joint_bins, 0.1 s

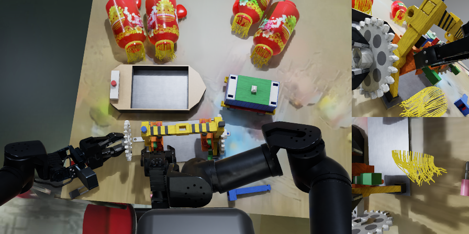R joints -55 -15 110 -107 69 16 80, 308 72 116, 48 6 -88, -6 100 4, 55. L joints -32 60 -87 -75 -12 -40 15, 341 190 81, 41 -84 -36, -71 -4 -71, 30. Camera 155 20 1162, 24 0 -97, 0 -100 0

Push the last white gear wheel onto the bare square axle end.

131 127 125 129 131 124 128 134 128 128 128 128 128 128 128 0
